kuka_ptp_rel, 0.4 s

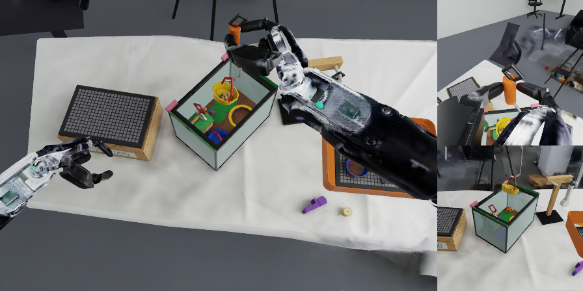R joints -93 -47 68 -86 -96 37 -40, 490 -1 360, 60 72 -34, 76 -65 -3, 15, tips 20 5 147, 12 46 144, 0 30 93, -13 21 91, -33 33 92. L joints -20 77 -31 -110 20 40 -25, 334 236 108, 20 -74 -64, 96 26 0, 32, tips 19 10 148, 29 64 138, 28 31 78, 40 30 74, 52 31 72. Camera 143 -19 770, 37 5 -93, 12 -99 0

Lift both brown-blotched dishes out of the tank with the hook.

R: PTP_REL {A1 2.66, A2 0.84, A3 2.17, A4 3.38, A5 1.40, A6 -3.06, A7 -1.55}
R: GRIP(0.0)
L: GRIP(36.2)
